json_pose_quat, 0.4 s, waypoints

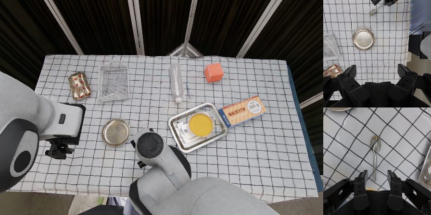R 305 12 69, 1 -1 -100, 59 -80 1, 42. L 336 251 318, 3 1 -100, -100 1 -3, 85. Camera 226 -14 857, 37 1 -93, 4 -100 1
{"right": {"position": [0.305, 0.012, 0.069], "rotation": [0.004, 0.950, 0.313, 0.002], "gripper": 0.042}, "left": {"position": [0.336, 0.251, 0.318], "rotation": [0.013, -0.703, 0.711, -0.006], "gripper": 0.085}}

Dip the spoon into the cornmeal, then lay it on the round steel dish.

{"right": {"position": [0.305, 0.021, 0.046], "rotation": [0.001, 0.959, 0.284, 0.000]}}
